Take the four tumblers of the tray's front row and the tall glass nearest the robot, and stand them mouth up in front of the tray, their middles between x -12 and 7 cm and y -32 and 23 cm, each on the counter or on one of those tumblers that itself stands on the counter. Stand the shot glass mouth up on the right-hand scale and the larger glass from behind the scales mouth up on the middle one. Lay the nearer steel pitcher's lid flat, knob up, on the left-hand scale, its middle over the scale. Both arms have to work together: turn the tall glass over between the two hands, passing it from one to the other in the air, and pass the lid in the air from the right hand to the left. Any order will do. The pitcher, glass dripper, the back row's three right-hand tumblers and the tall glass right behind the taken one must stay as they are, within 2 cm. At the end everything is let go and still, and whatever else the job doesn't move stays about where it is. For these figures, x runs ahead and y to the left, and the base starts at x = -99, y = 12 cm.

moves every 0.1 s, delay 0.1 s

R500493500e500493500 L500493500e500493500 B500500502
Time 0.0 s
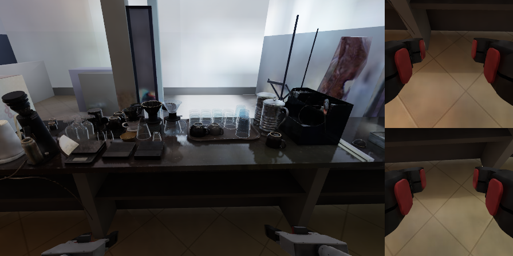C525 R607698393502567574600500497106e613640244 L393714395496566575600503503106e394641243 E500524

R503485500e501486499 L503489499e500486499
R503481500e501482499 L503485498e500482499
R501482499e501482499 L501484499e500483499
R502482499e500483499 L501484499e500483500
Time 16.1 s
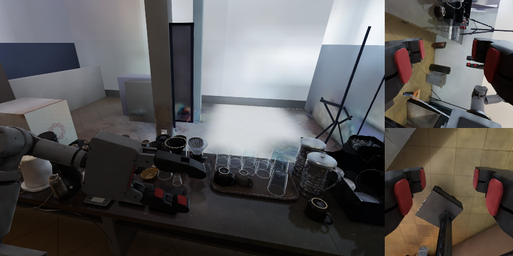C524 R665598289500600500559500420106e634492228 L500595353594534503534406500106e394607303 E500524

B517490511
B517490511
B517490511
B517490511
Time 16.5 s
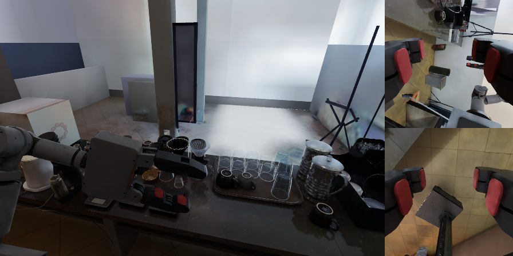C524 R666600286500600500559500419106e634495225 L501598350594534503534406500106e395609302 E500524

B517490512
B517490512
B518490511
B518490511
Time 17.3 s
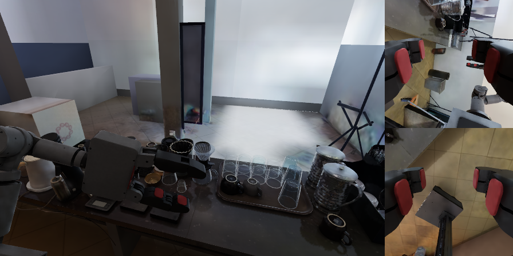C525 R664596288500600500559500419106e632491227 L499594353594534503534406500106e392606304 E500524

B517490511
B517490511
B517490512
B517490512
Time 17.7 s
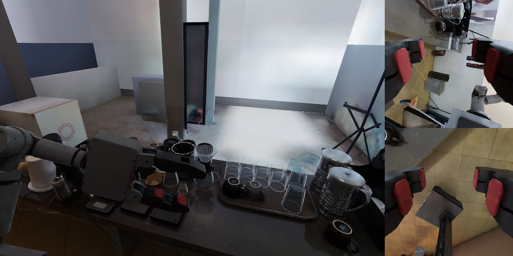C524 R666596292500600500561500421106e636490231 L499593352594534506534406501106e395605300 E500524

B517490511
B518490511
B518490511
B518490511
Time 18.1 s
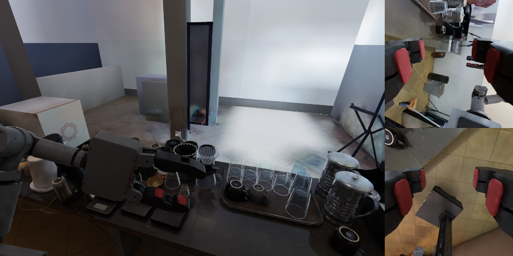C525 R666599288500600500559500419106e634493227 L501596352594534503534406500106e395608303 E500524

B517489511
B517489511
B517489511
B517490511
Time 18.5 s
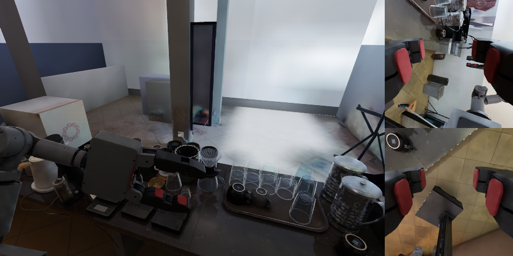C525 R665597289500600500559500419106e633491229 L500594354594534503534406500106e394606306 E500524

B517490511
B517490511
B517490511
B517490511
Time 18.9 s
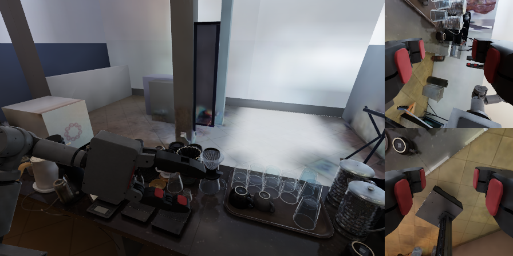C525 R668600293500600500560500420106e637495232 L502598356594534504534406500106e397609306 E500524

B517490511
B517490511
B517490512
B517490511
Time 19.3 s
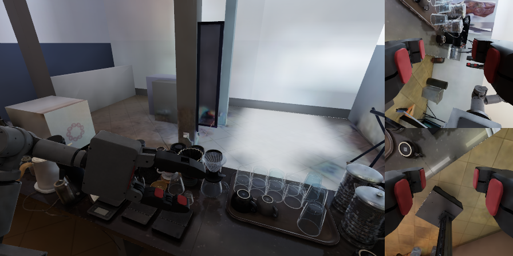C525 R664598286500600500559500419106e633492226 L500595351594534503534406500106e393607302 E500524

B517489511
B517489511
B517489511
B517490512
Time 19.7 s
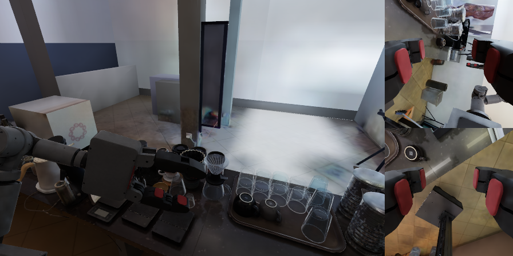C525 R665597287500600500559500419106e634491226 L500594351594534503534406500106e394606303 E500524

B517490511
B517490511
B517490511
B517490511
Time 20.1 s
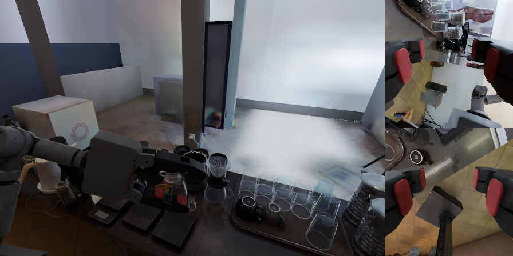C525 R666598290500600500560500420106e635493228 L501596353594534504534406500106e395607303 E500524

B517490511
B517490511
B517489511
B517489511
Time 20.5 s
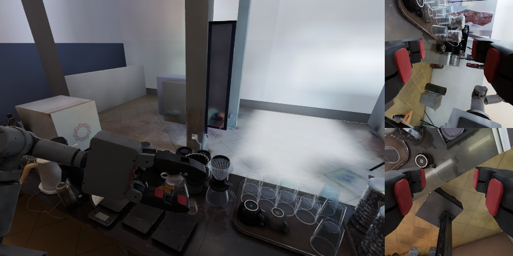C525 R664598289500600500560500420106e634492228 L499595351594534504534406500106e393607302 E500524

B517489512
B517490511
B517490511
B517490511
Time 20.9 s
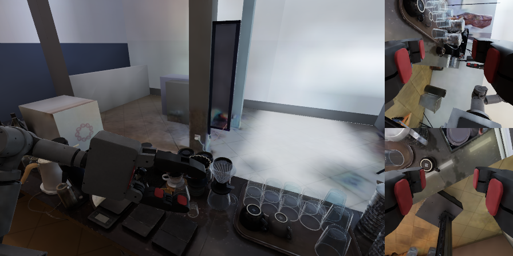C525 R663601290500600500560500420106e632496228 L497599352594534504534406500106e392611302 E500524

B517490511
B517490511
B517490512
B517490512
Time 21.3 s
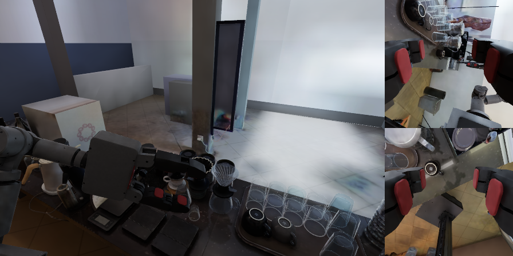C526 R662601289500600500560500420106e632496228 L497599352594534504534406500106e391611303 E500524

B517490511
B517490511
B517490511
B517490511
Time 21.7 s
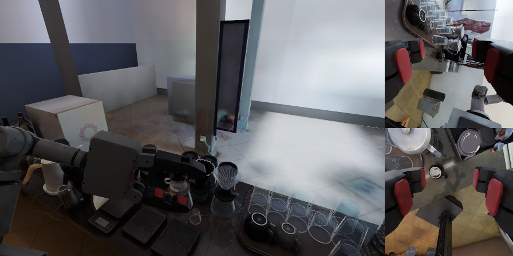C525 R667600288500600500560500420106e636495227 L501598351594534503534406500106e395609302 E500524

B517490511
B517490511
B517490511
B518490511
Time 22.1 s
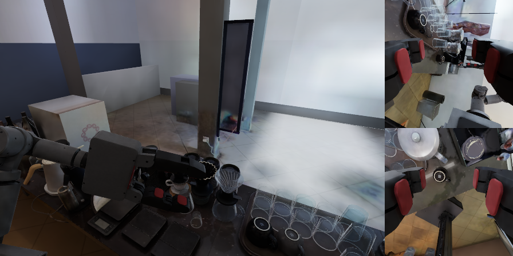C525 R666597288500600500559500419106e634492227 L500595351594534503534406500106e394607302 E500524

B518490511
B518490511
B518490511
B517491511
